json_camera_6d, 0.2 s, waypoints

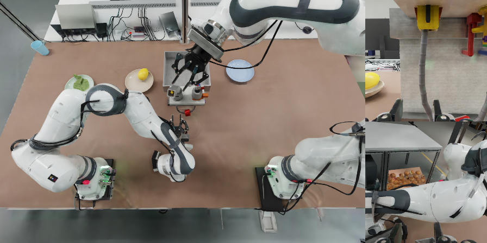R -12 -137 570, -58 77 27, -81 -58 -9, 40. L -34 -29 895, -5 -94 35, 100 -5 1, 37. Camera 937, -1 -35 -94
{"right": {"position": [-0.012, -0.137, 0.570], "rotation": [-0.090, 0.269, -0.959, -0.807, -0.584, -0.088], "gripper": 0.040}, "left": {"position": [-0.034, -0.029, 0.895], "rotation": [-0.010, -0.347, -0.938, 0.999, -0.052, 0.008], "gripper": 0.037}}

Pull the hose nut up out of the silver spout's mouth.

{"right": {"position": [-0.014, -0.140, 0.569], "rotation": [-0.047, 0.285, -0.958, -0.815, -0.565, -0.128], "gripper": 0.040}, "left": {"position": [-0.035, -0.030, 0.884], "rotation": [-0.003, -0.333, -0.943, 1.000, -0.023, 0.005], "gripper": 0.036}}
